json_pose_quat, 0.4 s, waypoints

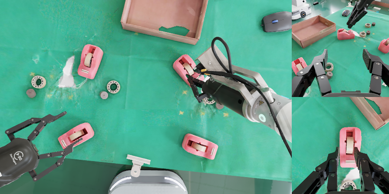R 552 -124 87, 38 34 -86, 66 -75 -1, 29. L 407 175 212, 50 -81 -31, -85 -53 0, 64. Camera 451 2 709, 5 1 -100, 1 -100 -1
{"right": {"position": [0.552, -0.124, 0.087], "rotation": [0.095, -0.903, -0.340, -0.244], "gripper": 0.029}, "left": {"position": [0.407, 0.175, 0.212], "rotation": [0.285, 0.707, -0.391, 0.515], "gripper": 0.064}}

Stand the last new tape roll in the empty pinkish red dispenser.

{"right": {"position": [0.518, -0.148, 0.134], "rotation": [0.192, -0.826, -0.376, -0.374], "gripper": 0.057}, "left": {"position": [0.407, 0.176, 0.212], "rotation": [0.284, 0.709, -0.391, 0.514], "gripper": 0.065}}
